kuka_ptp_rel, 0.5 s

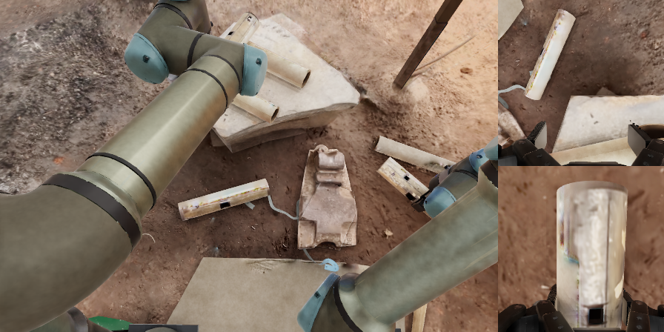R joints 42 -47 122 -165 -88 -91, 431 -499 -154, 2 3 -100, -69 73 1, 62. L joints 69 -68 92 -111 -94 27, 607 125 145, -6 -4 -100, 73 68 -7, 88. Camera 150 3 824, 37 4 -93, 1 -100 -4

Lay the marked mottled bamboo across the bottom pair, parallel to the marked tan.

R: PTP_REL {A1 0.38, A2 -6.72, A3 0.85, A4 5.90, A5 0.00, A6 0.81}
R: GRIP(22.5)
L: PTP_REL {A1 -0.68, A2 -0.86, A3 7.91, A4 -5.57, A5 -1.08, A6 3.72}
L: GRIP(87.3)
